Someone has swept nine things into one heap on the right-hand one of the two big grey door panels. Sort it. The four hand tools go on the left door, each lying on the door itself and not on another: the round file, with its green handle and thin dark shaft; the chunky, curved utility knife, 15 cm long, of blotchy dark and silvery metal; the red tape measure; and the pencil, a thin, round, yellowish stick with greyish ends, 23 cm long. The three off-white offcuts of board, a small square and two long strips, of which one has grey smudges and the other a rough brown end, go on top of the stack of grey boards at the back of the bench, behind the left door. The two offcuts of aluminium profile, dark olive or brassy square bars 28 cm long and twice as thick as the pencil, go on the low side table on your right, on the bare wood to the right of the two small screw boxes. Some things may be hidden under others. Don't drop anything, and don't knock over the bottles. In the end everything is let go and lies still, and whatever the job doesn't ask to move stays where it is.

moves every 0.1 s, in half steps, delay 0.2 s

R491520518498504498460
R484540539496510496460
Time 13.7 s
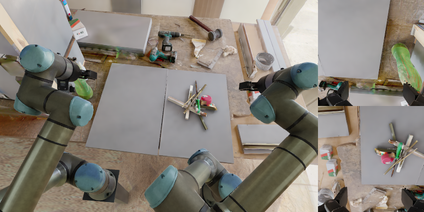C560 R605668369503588548400499508088 L424665382504586550400501506088

R471572569490516494460
R466588586488520495465
R457604600486524495480
R457606602488526493488
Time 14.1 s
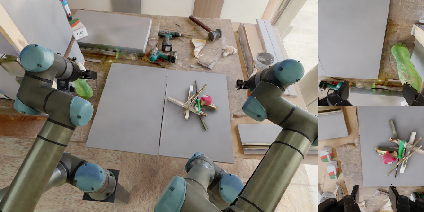C560 R602676377508589544401502515049 L424665382504586550400501506088

R455610604486524493500
R455608602486524493500
R455606604486524495500
R457606604486524495500
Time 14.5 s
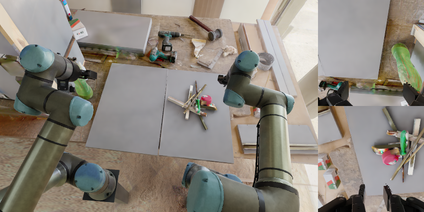C560 R594696396518592534405508530033 L424665382504586550400501506088

R459610602484524495500
R459612600484524495500
R462616596484524495500
R466620592486522497500
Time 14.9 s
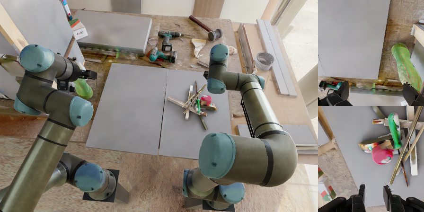C560 R586716414526594521411515543033 L424665382504586550400501506088

R475622575486520497500
R481622563486520497500
R492600536490514498500
R499576522494508498500
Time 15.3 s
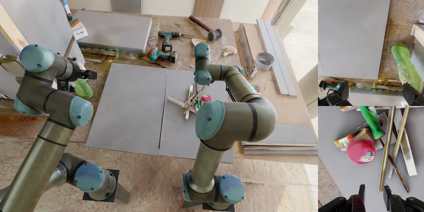C560 R580738430530595508418521554033 L424665382504586550400501506088

R502538506
R502518504
hold
hold
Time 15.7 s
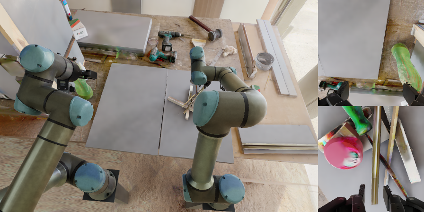C560 R580750434531595503421524557033 L424665382504586550400501506088

hold
R502506502
R502514502500500498500
R504520504
R506522502500500496500
R506520502
R506520500
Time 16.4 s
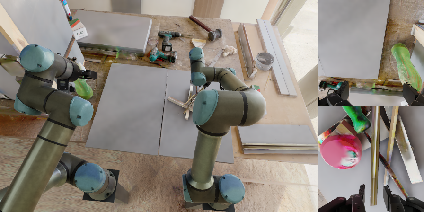C560 R580753435532595503422525557033 L424665382504586550400501506088

R506520500
R508522498
R506518498
R504514500
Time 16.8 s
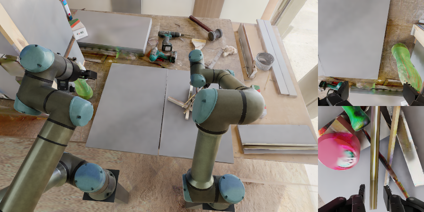C560 R581756435533594503422526557033 L424665382504586550400501506088

R502508500498500500467
R502504500498500500466
R502500498500500500469
R502500500500500500485
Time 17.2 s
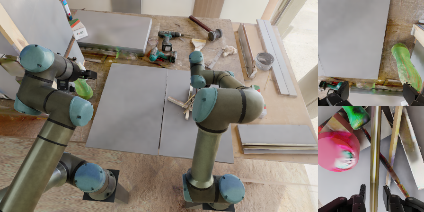C560 R582758435533594503422526557023 L424665382504586550400501506088

R500500498500500500486
R500500500500500500486
hold
hold
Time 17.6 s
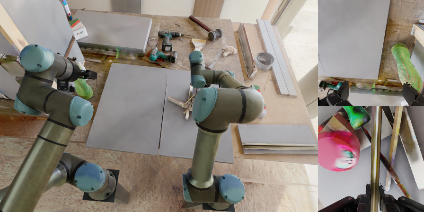C560 R582758435533594503422526557014 L424665382504586550400501506088

hold
hold
R500484500
R500468500
R506434502
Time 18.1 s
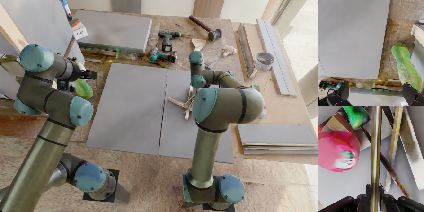C560 R582758435533594503422526557014 L424665382504586550400501506088

R512412501
R558408501502504502490
R598422499504508504490
R638458500506510506490
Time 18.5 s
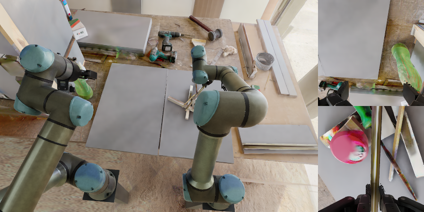C560 R584747435533594503422526557014 L424665382504586550400501506088

R646484499506510504490
R654504497504510504490
R652506495504508504490
R654510497504508504490
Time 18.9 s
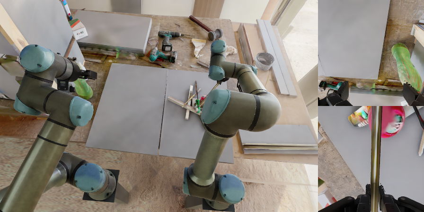C560 R608739434531595504425522562014 L424665382504586550400501506088

R654508499504508504490
R654508497504510504490
R652506497504510504490
R654508497506510504490
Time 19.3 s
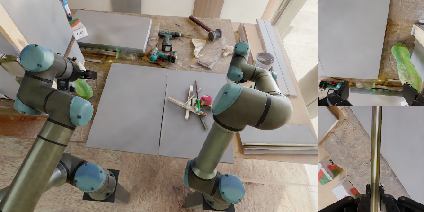C560 R637741434529596504428519567014 L424665382504586550400501506088

R654508499506508504490
R654508499506508504490
R654508499504508504490
R654508497504510504490
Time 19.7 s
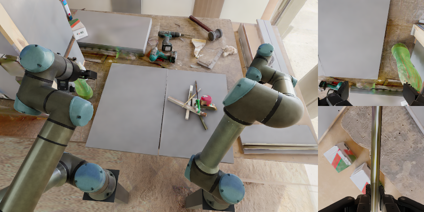C560 R665742433527596506432515572014 L424665382504586550400501506088

R654510497504510504490
R654508497506510504490
R654510497506508504490
R654510495504508504490
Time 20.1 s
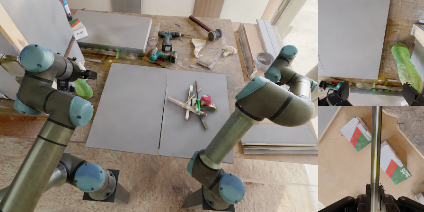C560 R694743432525596507436511576014 L424665382504586550400501506088

R652512497504508504490
R650524497504510504490
R648536497506510504490
R636568496506510502490
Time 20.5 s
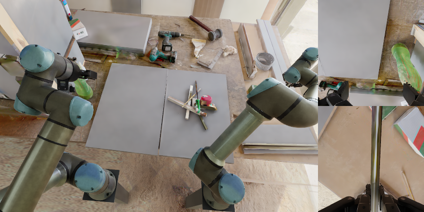C560 R722745432524597509440507580014 L424665382504586550400501506088

R622588496506508502490
R590620498504508502490
R570634499504508504490
R536634500504508504490
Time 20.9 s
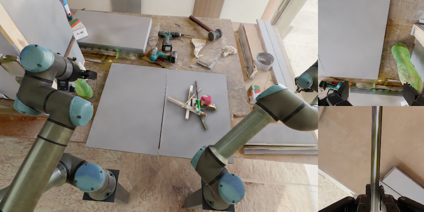C560 R746757431523597511445503583014 L424665382504586550400501506088

R522620501504506502490
R504586502
R502566498
R500538498
